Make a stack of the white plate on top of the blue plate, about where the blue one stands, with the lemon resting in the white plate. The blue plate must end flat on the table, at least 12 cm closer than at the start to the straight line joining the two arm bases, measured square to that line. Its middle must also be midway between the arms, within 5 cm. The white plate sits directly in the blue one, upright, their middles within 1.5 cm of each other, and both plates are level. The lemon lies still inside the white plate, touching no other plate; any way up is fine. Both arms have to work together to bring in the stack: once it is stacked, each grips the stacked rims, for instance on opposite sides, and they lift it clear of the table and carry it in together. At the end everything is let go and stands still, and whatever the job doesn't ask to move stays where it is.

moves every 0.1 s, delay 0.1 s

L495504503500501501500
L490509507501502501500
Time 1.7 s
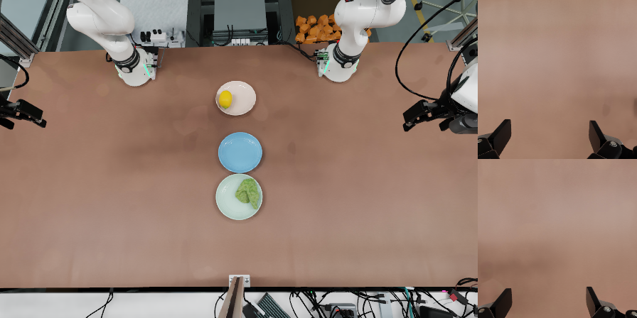C570 R347650330500600499400500496088e354596449 L611645324500600494400500500089e617597445

L476520515502504503500
L464528522502506505500
L448540533503509508500
L438548544503511510500
L432554552504514511486
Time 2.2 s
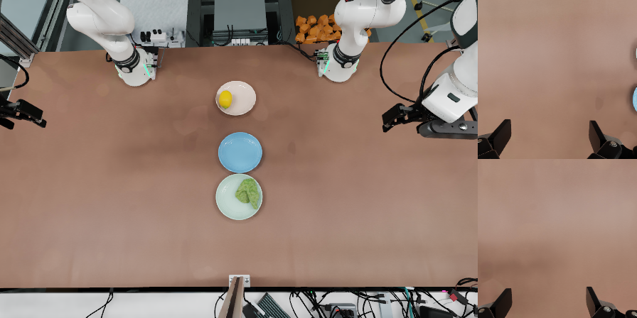C570 R347650330500600499400500496088e354596449 L600655328496600498400496505089e616597447

L431557557504515512486
L431558558504516513478
L432559557505517514491
L434559556505518515482
L434558555505518515490
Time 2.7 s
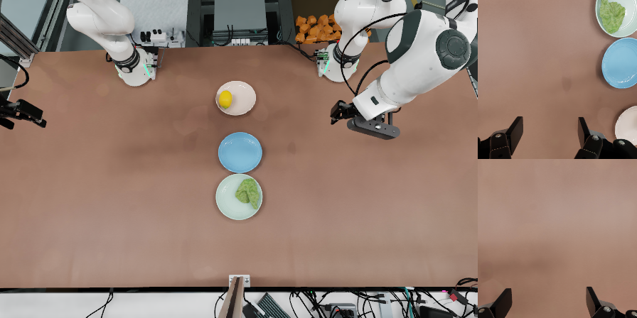C570 R347650330500600499400500496088e354596449 L570680348480597511406478526066e614595454

L434558553506519516481
L434558552506519516490
L433560550506519516481
L433562547506518516490
L432565546507517515481
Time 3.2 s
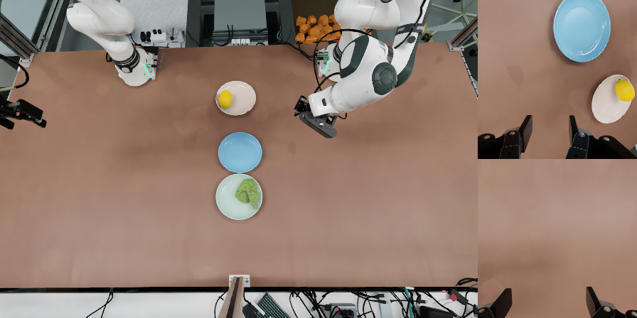C570 R347650330500600499400500496088e354596449 L546701366468591525419460543042e611596452

L433566545507517515490
L434566544506516514490
L435567544506515513500
L441562540505512511500
L447558537505511510500
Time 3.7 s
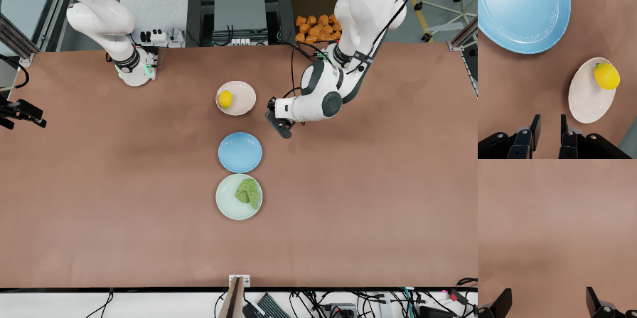C570 R347650330500600499400500496088e354596449 L522727385461583540437444554027e603601439

L456548529503508509500
L463539522503506508500
L472527514501504507500
L478518508500502505500
L484508503500501504500
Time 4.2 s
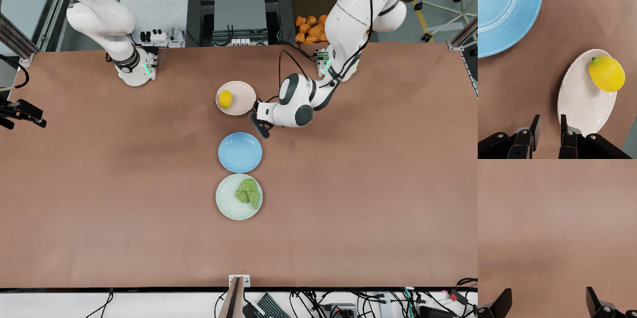C570 R347650330500600499400500496088e354596449 L509745397460578548447437557026e595609426

L489501500499500503500
L491498498499500503500
L492497498499500503500
L493497498499500503500
L493498499499500503500
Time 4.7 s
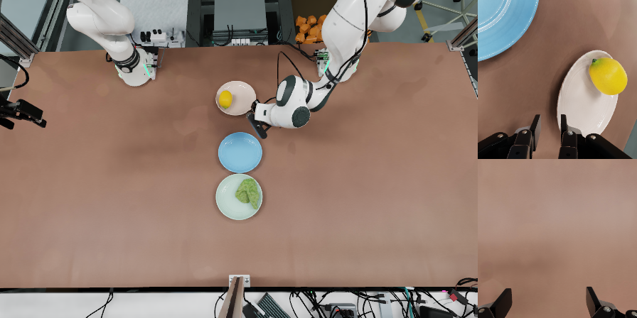C570 R347650330500600499400500496088e354596449 L507746397459577549448437557026e594610425

L494499499
L496499500
hold
hold
hold
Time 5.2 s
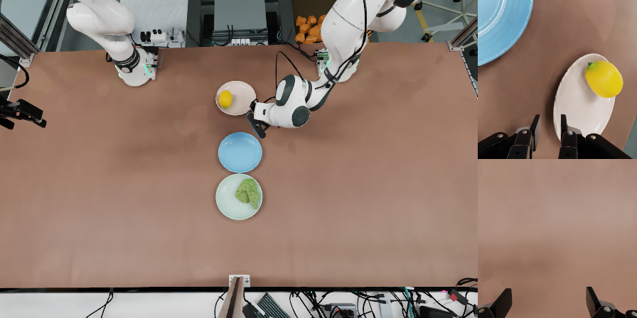C570 R347650330500600499400500496088e354596449 L505746397457577548449436557026e593611425

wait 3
L501503503
L500505506
L497512514
L496519521
L494523525
L493525526
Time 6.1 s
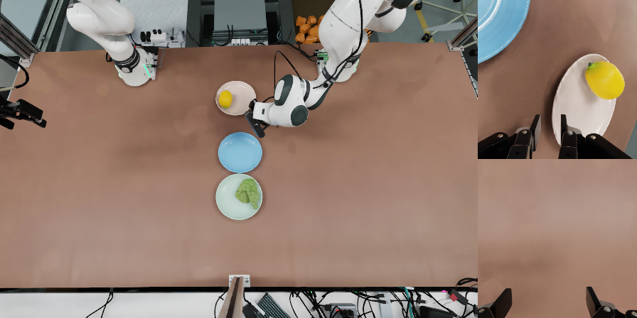C570 R347650330500600499400500496088e354596449 L504749399457577548449436557026e592611424

L493523522
L493520519
L495516515
L495513512
L497509509
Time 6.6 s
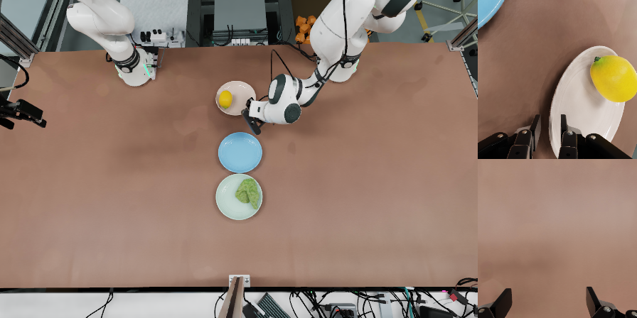C570 R347650330500600499400500496088e354596449 L501757406457577548449436557026e589614422

L497506507
L498503505
L498501504
R506504501 L498500504500500500474
R511508503500500498500 L498500504500500500474
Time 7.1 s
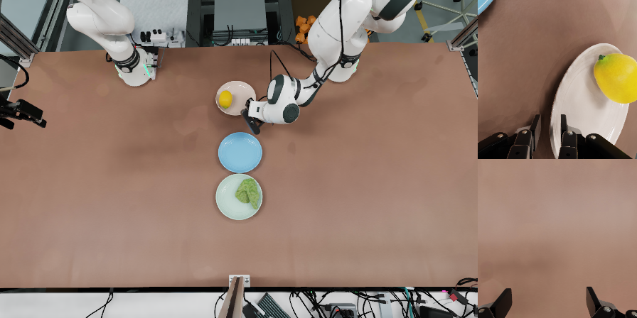C570 R347650330500600499400500496088e354596449 L501759407458577548449436557026e588616421

R526517506500500496500 L498500504500500500475
R539525508500500494500 L500500503501500500493
R557536513499501492495 L502501501500499500494
R569544519499502490495 L503502500500499500494
R578549525499503489486 L503498500500499500494
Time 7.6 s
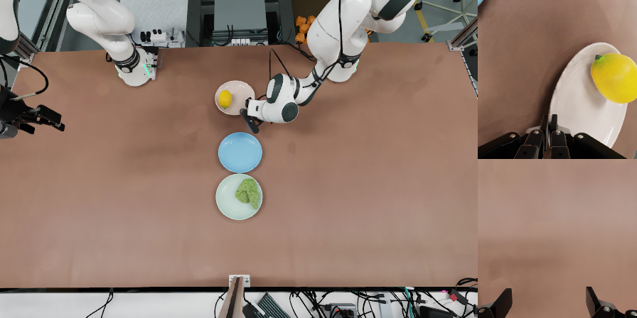C570 R358659330506600501400506494086e355596449 L499758408457577548449436557007e588616421

R581552529499503488491 L503494499
R581553530499503487482 L504484495500496500494
R579554529499503486490 L505476491500493500494
R577554528499504485482 L508466479500487499494
R576554526499504485490 L512459469500483499495
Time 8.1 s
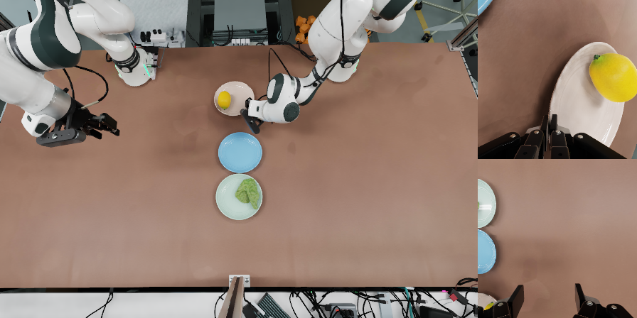C570 R390680338522597502403522493064e358595453 L499757407455576547448435555006e589615422

R575555525499504485483 L517456455500478499495
R575555523500503485490 L521457445500475499495
R575558520500502485482 L524463436500472499495
R574561516500501485491 L525470431500470499495
R572564511500500486487 L524478431501470499495
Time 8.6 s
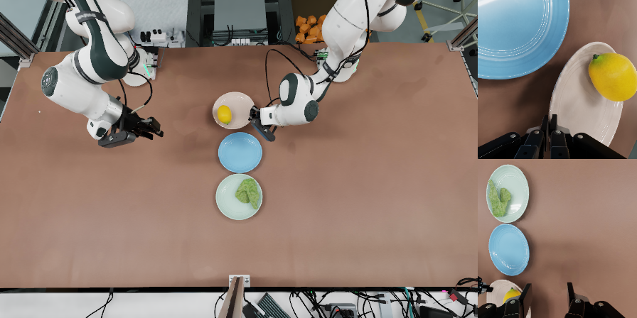C570 R423704348543590502410543497037e362596450 L505745384442576528432436535006e596609425

R570566509500500488500 L521484432501470499495
R563562505500500489500 L516489438502472500495
R557558503500500490500 L511492441501473501495
R546548500500500492500 L506497451501477501495
R539538496499501493500 L503503459501480502495
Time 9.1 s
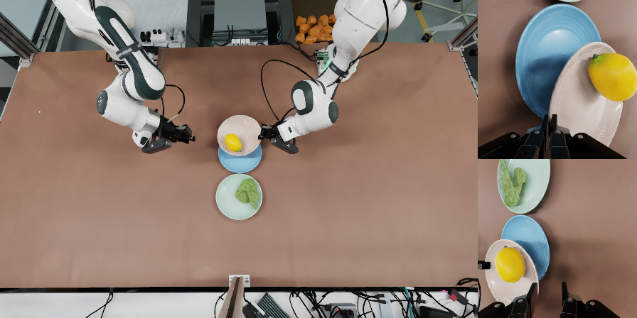C570 R445729354555584503416555498033e368601436 L514744361437578505423437509006e599609424

R530525492499501495500 L499506471502486502495
R524517491498501496500 L496507479502491502495
R516507492498500497500 L494502485501495502495
R511501493 L493497488501497502495
R508498494 L493493490
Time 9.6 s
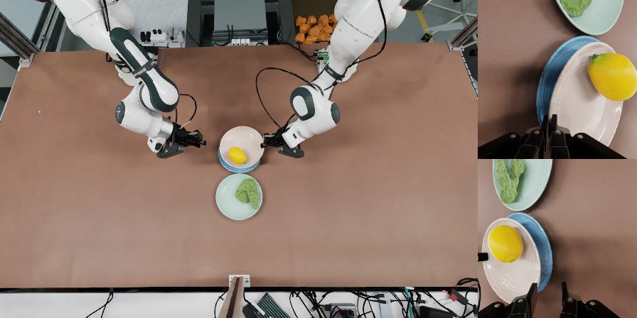C570 R452737353558582503418558498033e372605427 L516748356437578499422437498006e598611421

R507497494 L493491491
R506497495 L493491491
R505498496 L494491492
R504500498 L495492493
R502501499 L496495496
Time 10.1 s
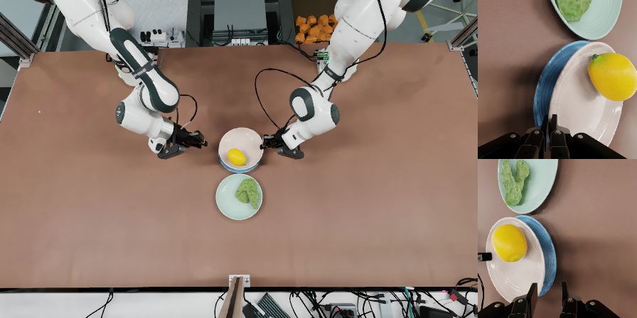C570 R453736352559581502419559497033e372606427 L515747354437578498422437498006e598612421

R501502500 L498497499
hold
hold
hold
hold
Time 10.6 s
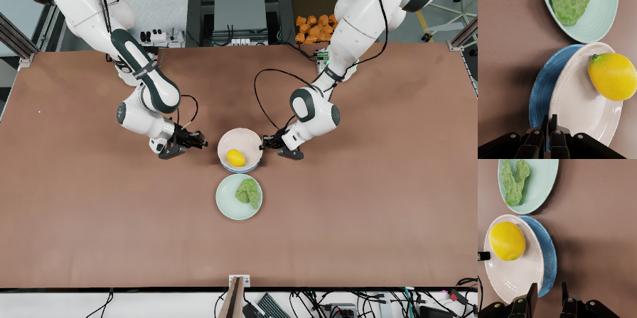C570 R454736352559581502419559497033e372606426 L514746353436577498423436497006e598612421

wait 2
R500500500 L498502499499501500495
R501501500 L497503497
R502502500 L495509496498501500495
R503504499 L494515494497500500495
R505507499 L495520495496500501495
R507510499 L495522495495500500495
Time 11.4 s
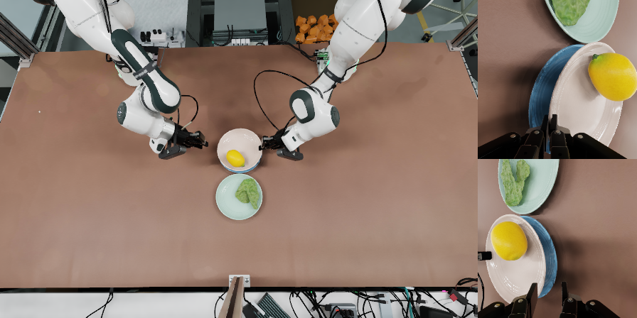C570 R454737352559581502419559497033e373606425 L514748352435576498424435497006e597613419

R509513499 L496520496495500500495
R510515498 L496517496495500500495
R511516498 L497511496496500500495
R512517497 L498508496496500499495
R512516497 L499505496497500499495
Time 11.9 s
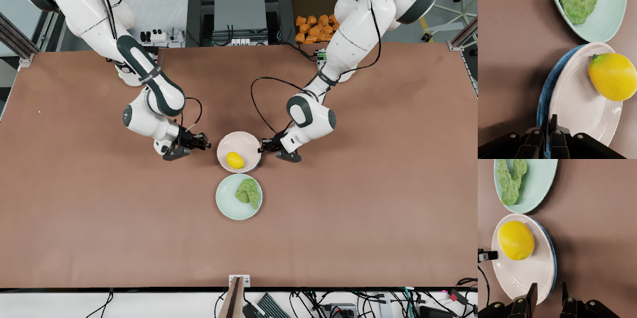C570 R457741352559581502419559497033e374609423 L513754352435575496425434498006e596616416

R511516498 L499504497497500499495
R510514498 L499503498497500499514
R510512498 L499503498497500499511
R509510498 L499503498497500499528
R508508498 L501505499498500499517
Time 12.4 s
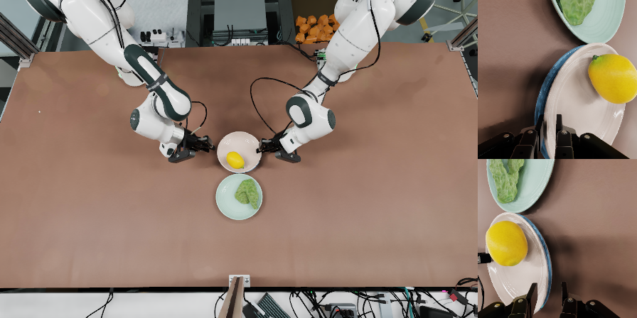C570 R460746351559581502419559497033e376612418 L512753351434575495425434499017e596617415

R507507499 L508504501500500496515
R505506499 L514503503502501494500
R504504499 L517501505504501492500
R503503499 L520499507505501491500
R503501499 L518498507504501492500
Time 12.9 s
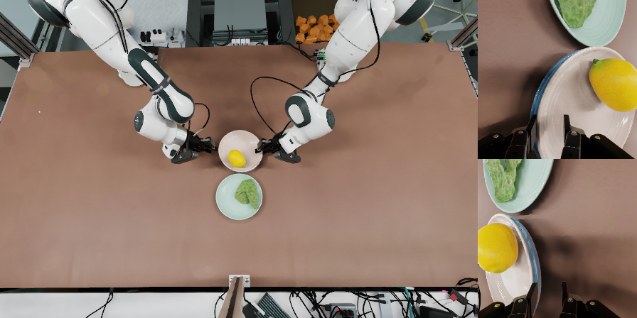C570 R462749351559581502419559497033e378614416 L513754351437577495423436499033e596617415

R502500499 L514496509503501494500
L509494510502501496500
L506492510502502497500
L506492510501502497500
L506492509501502497500
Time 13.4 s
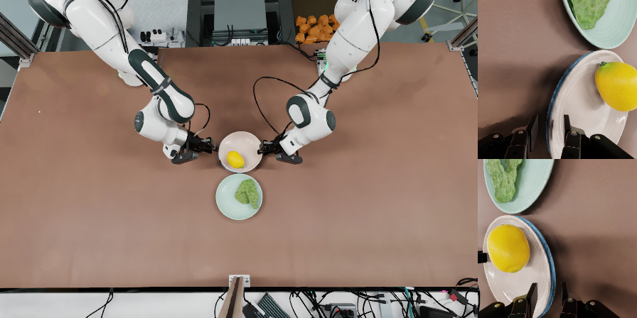C570 R463749351559581502419559497033e378614416 L515755350439579497421439497033e596616416

L506492508501501497500
L504493507
L502496505
L501499502
hold
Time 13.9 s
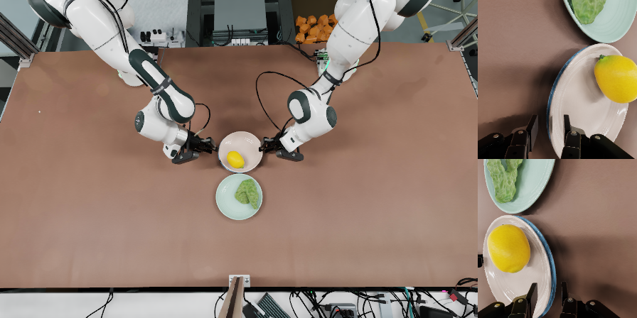C570 R463749351559581502419559497033e378614416 L517752353442581498419442498033e596614419

L499503498
L499503498
L498503498
L498503498
L498502498
L498502498
L498502498
L498502498
R502503500 L497504498
R504506500 L495505498
R509512500 L493508498
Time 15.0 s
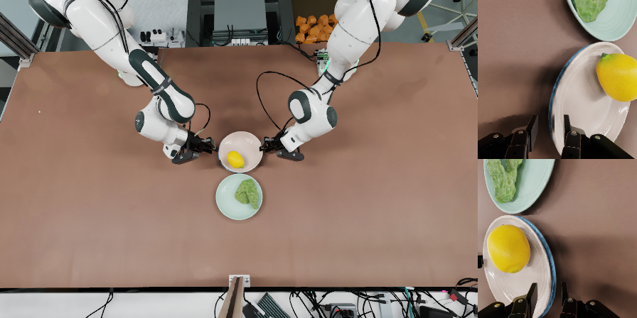C570 R463749351559581502419559497033e378615416 L517753353442581498419442498033e596614419

R513518500 L490510498
R515520500 L489511498
R515520500 L489511497
R513517499 L490509496
R511513498 L492508495
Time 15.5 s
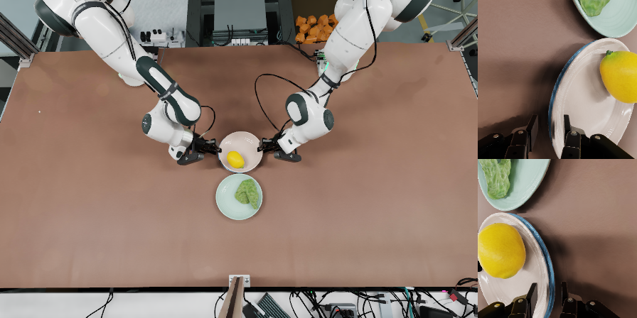C570 R467755352559581502419559497033e380618412 L515756354442581500419442497033e594616416

R508508497 L493505495
R505505498 L495504495
R503502498 L496502496
R502500499 L497501496
R501499499500500500467 L497501496498499500467
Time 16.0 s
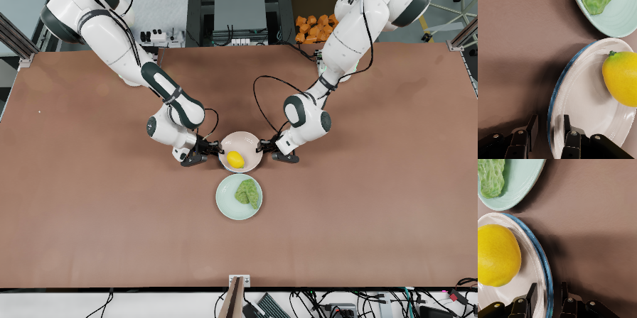C570 R469759351559581502419559497033e382622410 L514758354442581500419442497033e594618415

R501499500500500500467 L497501496498499500467
R501500500500500500469 L497501496498499500469
R500501501500500500484 L501503498498499500484
R500501501500500500485 L501503499498499500484
R500500501500500500485 L501502499498499500484
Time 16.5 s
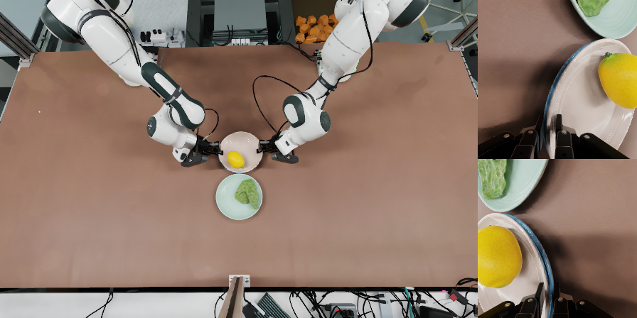C570 R470758351559581502419559497016e382622410 L513758353441581499419441497017e593618415

R500498501 L501500499
R500496502 L501498500
R500490502 L501492500
R500484502 L501486500
R500475502 L501477500
R500467502 L501469500
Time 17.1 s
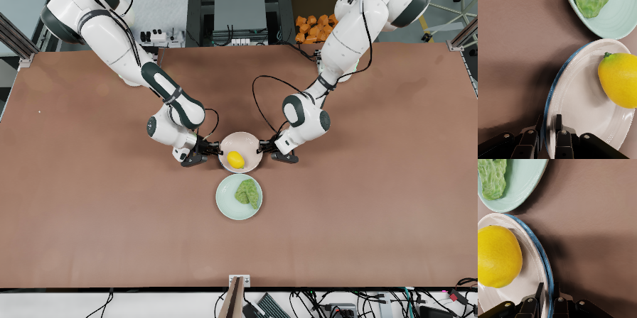C570 R469758351559581501419559497015e382621410 L513757353442581498419442498016e593618415

R500465503 L501467501
R500466506 L501468504
R500474510503500501490 L500474507
R500480512504500501490 L500480509
R499485513504499502490 L500485510503501500490
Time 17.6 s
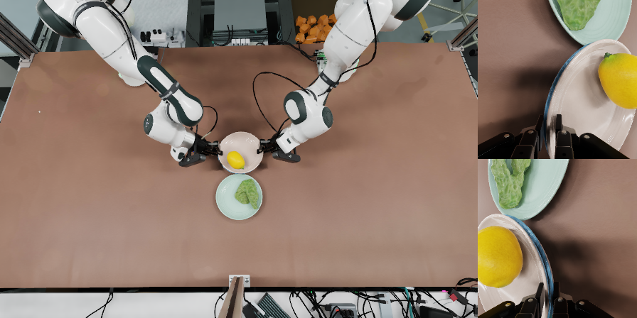C570 R470752348560580499420560496015e381619413 L513752350441581496419441498016e594615418

R499488513504499502490 L500487509503501500490
R499488512503499501490 L499488509503501500490
R499488511503499501490 L499487508
R499488510 L500488507
R499491508 L500490505
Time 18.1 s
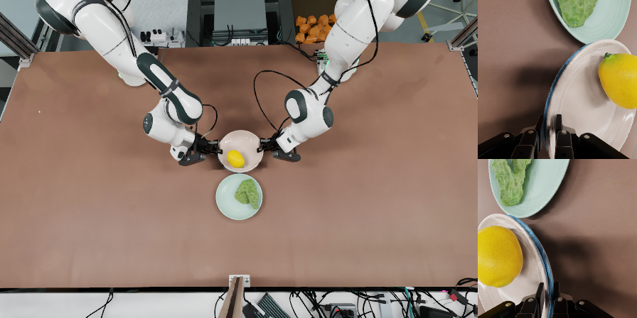C570 R470750349559580501420559497015e381617414 L513750352441581497419441497016e595614419

R500495506 L500494503
R500500504 L500498501
R500503502
R500504500 L500503498
R500504499 L500503497
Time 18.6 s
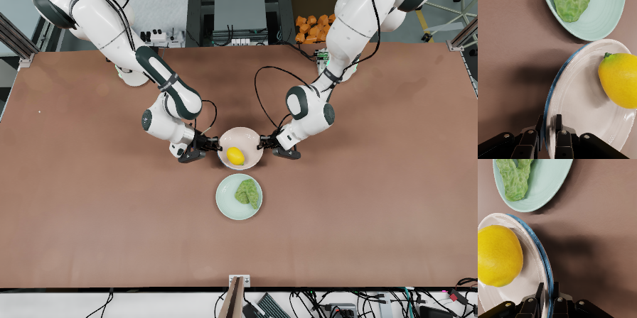C570 R469747352559581502419559498015e380615416 L513747353441581499419441497016e595612421

R500504498 L500502496
R500504498 L500502496
R500504498 L500502496
R500504498 L500502496
R500504498 L500502496
R500504498 L500502496
R500503502 L500502500
R499502506 L499501504
R498500516 L498499515
R497499526 L497498525
R495497541 L495496540
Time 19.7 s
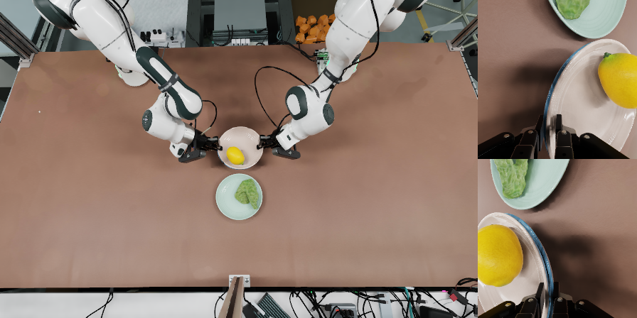C570 R469749353559581503419559498015e380615417 L513749355442581499419442498017e595612422

R493493552 L493493552
R492490558 L492490558
R492487559 L492487560
R493489555497501499490 L493489555
R494492550497501499490 L494492550
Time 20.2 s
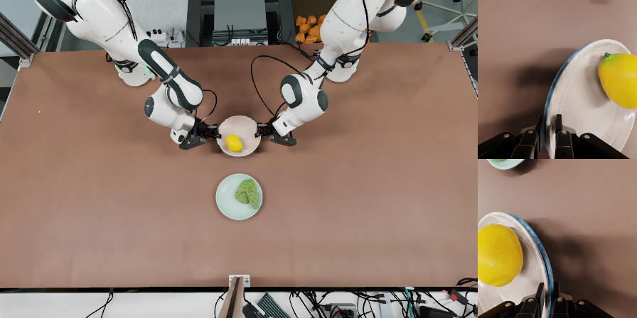C570 R467751370558581504419558499015e380612421 L511751372442582500418442497017e594610426

R495498542 L495498542
R495503535 L495503536
R496507526 L496507527
R497511518 L497511520
R498512511 L498513513
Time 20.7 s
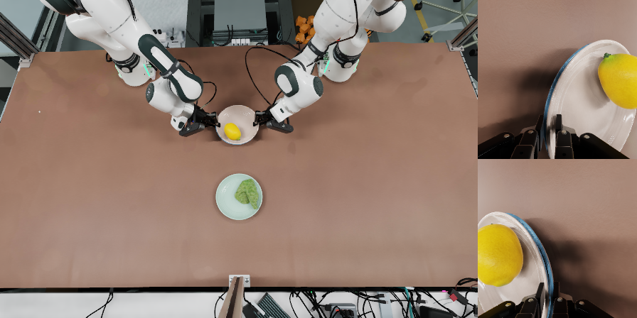C570 R466754385559581504419559499015e380609425 L509753386442581500419442497016e592608429

R498514507 L498515508
R498513503 L498513504
R499511499 L499511501
R500508497497501501490 L500507500
R500505496497501501490 L500504499
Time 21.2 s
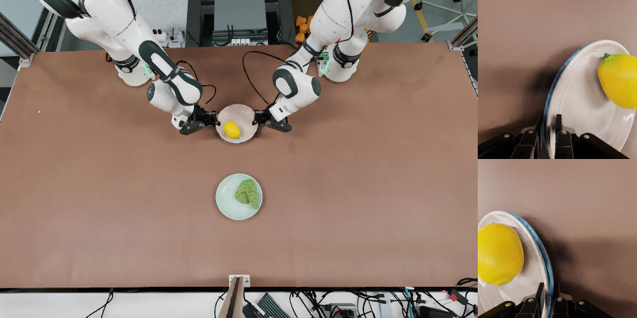C570 R465757388560580504420560499014e381611423 L508757389441581500419441498016e590610427

R500504497498501501519 L500503500499498500517
R500503497498501501519 L500503500499498500517
R500503497498501501519 L500503500499498500517
R500503496498501501509 L501503502499499500508
R496498494498502501500 L505500504
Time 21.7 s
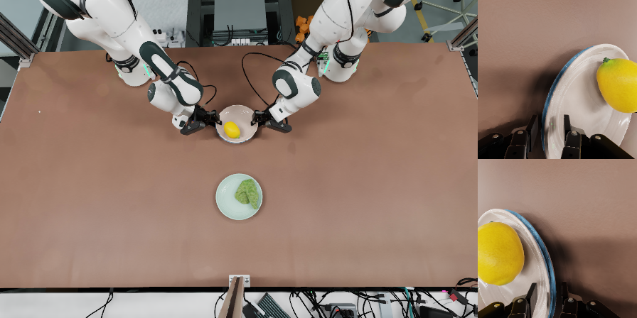C570 R465758388559580504420560498033e382611423 L508757387441580499420441498033e590610427

R493493494 L508496505
R487481496 L514484504
R480470497 L521472504
R471452497499501500508 L530454504500499499508
R464436501500501500508 L538438506500500499508
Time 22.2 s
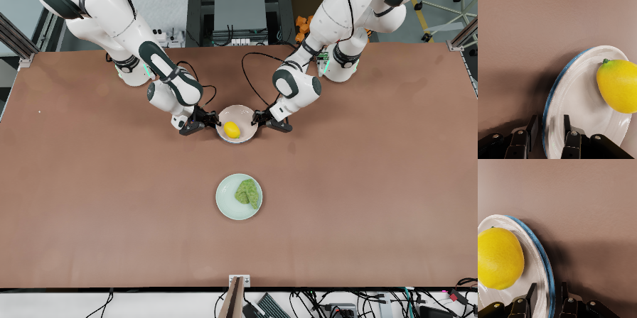C570 R464756386559581502419559497033e380610425 L509756387441581498419441498034e592609429

R461428506500500501539 L539430510501500500539
R460427511500500501531 L540429515501501500532
R464441514500501502540 L536444517501501499540
R469456515501501503533 L531459518501501498532
R474476514501501503520 L525478517502501498519
